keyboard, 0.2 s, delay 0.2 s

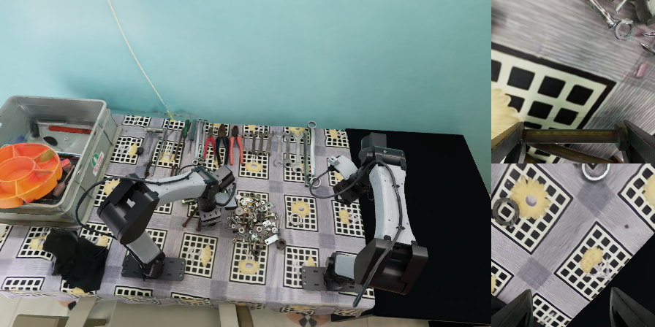R 316 793 384, -10 99 12, 82 1 58, 57. L -121 956 377, -4 100 -2, 33 0 -95, 71. Camera 977, 1 85 53, 100 -1 0

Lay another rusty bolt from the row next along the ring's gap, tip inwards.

L> x11
